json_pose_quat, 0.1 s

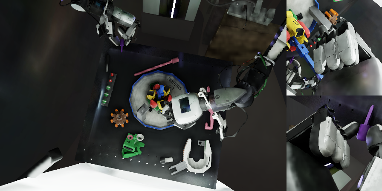R 242 -172 14, 45 9 -89, 21 -98 0, 14, tips 20 91 71, 20 52 75, 16 74 8, 35 72 0, 52 73 -14. L 498 105 127, -31 -25 -92, 52 -85 6, 89, tips 30 -127 71, 26 -12 75, 20 -72 11, 36 -69 -3, 50 -67 -14. Camera 735 22 1182, -25 -5 -97, -22 98 0
{"right": {"position": [0.242, -0.172, 0.014], "rotation": [0.023, -0.967, -0.102, -0.234], "gripper": 0.014, "thumb": [0.020, 0.091, 0.071], "index": [0.020, 0.052, 0.075], "middle": [0.016, 0.074, 0.008], "ring": [0.035, 0.072, 0.000], "little": [0.052, 0.073, -0.014]}, "left": {"position": [0.498, 0.105, 0.127], "rotation": [0.081, 0.945, 0.258, -0.186], "gripper": 0.089, "thumb": [0.030, -0.127, 0.071], "index": [0.026, -0.012, 0.075], "middle": [0.020, -0.072, 0.011], "ring": [0.036, -0.069, -0.003], "little": [0.050, -0.067, -0.014]}}

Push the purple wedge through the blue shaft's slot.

{"right": {"position": [0.244, -0.173, 0.043], "rotation": [0.026, -0.964, -0.105, -0.243], "gripper": 0.000}, "left": {"position": [0.498, 0.105, 0.128], "gripper": 0.095, "index": [0.027, -0.013, 0.075]}}
